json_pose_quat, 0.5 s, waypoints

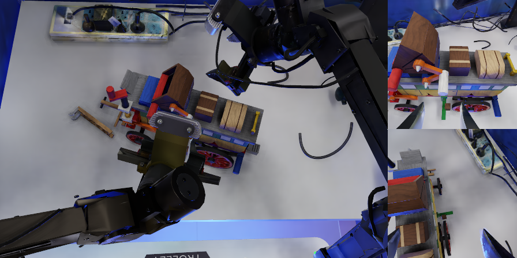R 375 -91 276, 31 56 -77, 87 -49 -1, 86. L 233 -12 222, 81 -29 -50, -32 -95 2, 38. Camera -4 10 856, 38 -7 -92, -4 -100 6
{"right": {"position": [0.375, -0.091, 0.276], "rotation": [0.177, -0.812, -0.473, -0.293], "gripper": 0.086}, "left": {"position": [0.233, -0.012, 0.222], "rotation": [0.090, 0.857, -0.135, 0.489], "gripper": 0.038}}

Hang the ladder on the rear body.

{"right": {"rotation": [0.176, -0.813, -0.472, -0.292]}, "left": {"position": [0.319, 0.122, 0.309], "rotation": [0.156, 0.883, 0.040, 0.441], "gripper": 0.032}}
